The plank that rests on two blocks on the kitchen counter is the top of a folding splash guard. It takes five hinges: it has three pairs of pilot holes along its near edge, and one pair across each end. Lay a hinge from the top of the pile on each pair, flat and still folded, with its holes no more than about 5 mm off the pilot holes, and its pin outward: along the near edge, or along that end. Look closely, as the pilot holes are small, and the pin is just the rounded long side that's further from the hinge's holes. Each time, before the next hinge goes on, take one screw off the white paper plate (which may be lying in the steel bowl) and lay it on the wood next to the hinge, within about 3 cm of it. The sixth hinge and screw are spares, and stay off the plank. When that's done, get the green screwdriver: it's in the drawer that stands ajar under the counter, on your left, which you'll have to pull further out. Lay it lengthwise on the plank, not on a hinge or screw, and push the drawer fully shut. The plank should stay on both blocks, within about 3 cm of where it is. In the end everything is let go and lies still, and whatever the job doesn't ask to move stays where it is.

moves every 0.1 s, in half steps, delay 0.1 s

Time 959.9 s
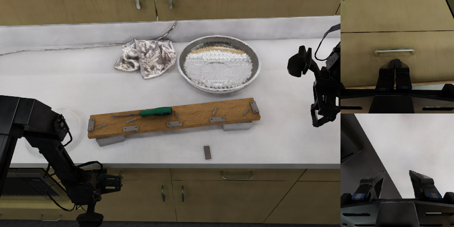C552 R593647359499600500537501593062 L435700349493575566400492499000

L492504510
L492502510
L490500514
L492498520
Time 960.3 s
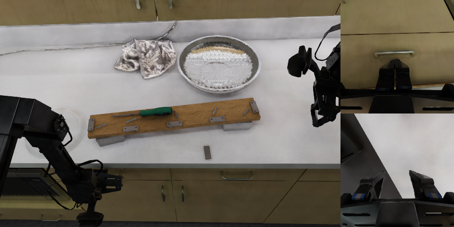C552 R593647359499600500537501593062 L435701349493577564400492499000

L492496520
L491494518
L491492518507498500500
L491490518507498500500
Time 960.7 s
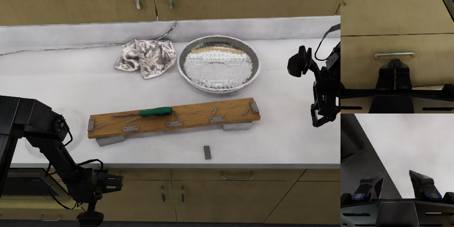C552 R593647359499600500537501593062 L435702349493578563400492499000

L491490518507498500500
L491490518507498500500
L491490518507498500500
L491490518507498500500
L491490518507498500500
L491482501507498500500
L491476484507498500500
L489456452507498500530
L491442424503498501530
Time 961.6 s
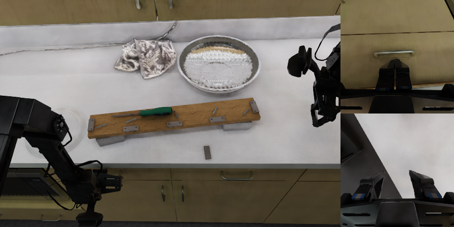C552 R593647359499600500537501593062 L435701349493576564400491500000

L494430407497498499540
L498422406497498499540
L500446434497500499527
L500478458496500501511
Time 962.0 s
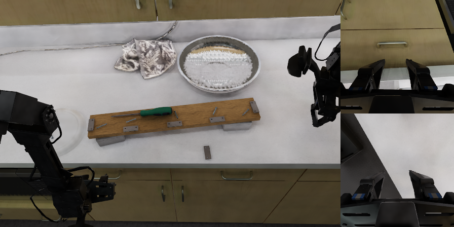C552 R593647359499600500537501593062 L433688338492574567400492498054

L497498471
L497500475
L499502474
L499502474
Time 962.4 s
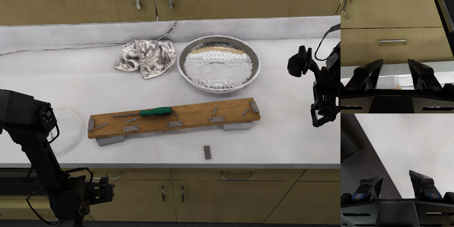C552 R593647359499600500537501593062 L433685336492574567400492498064

L499502481
L500502490
L499502496
L499502496
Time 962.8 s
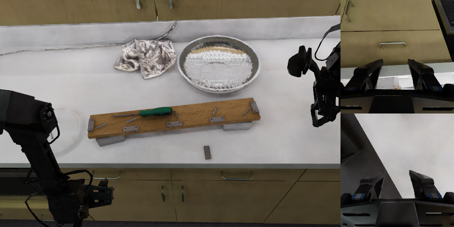C552 R593647359499600500537501593062 L433685334492575566400491498064

hold
hold
hold
hold
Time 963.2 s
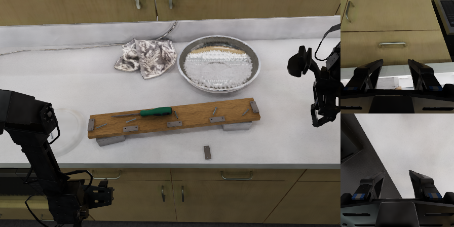C552 R593647359499600500537501593062 L433685333492575566400491498064

hold
hold
hold
hold
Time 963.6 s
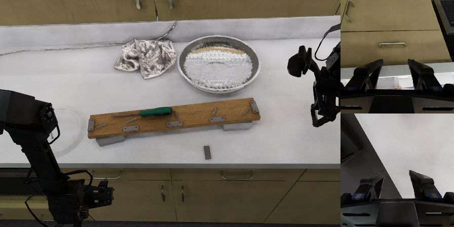C552 R593647359499600500537501593062 L433685333492575566400491498064

hold
hold
hold
hold
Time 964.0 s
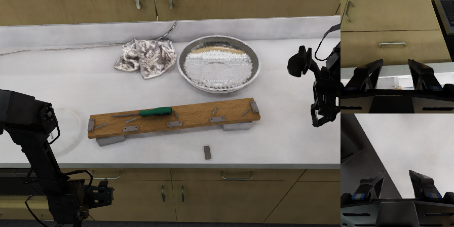C552 R593647359499600500537501593062 L433685333492575566400491498064

done
